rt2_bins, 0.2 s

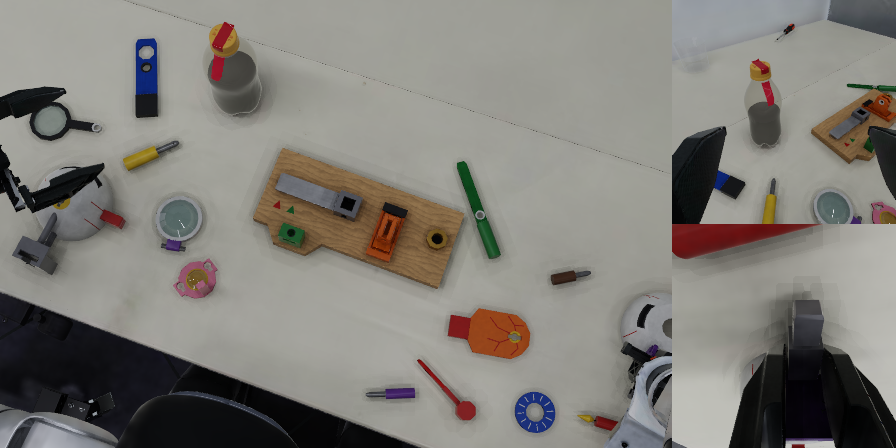R 264 -353 16, 26 -6 -96, 19 98 -1, 16. L 278 272 198, 72 -66 -21, -68 -74 1, 82. Camera 84 -55 941, 24 8 -97, 31 -95 0

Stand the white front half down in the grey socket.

0 128 128 128 128 128 128 255 128 128 128 128 128 128 0
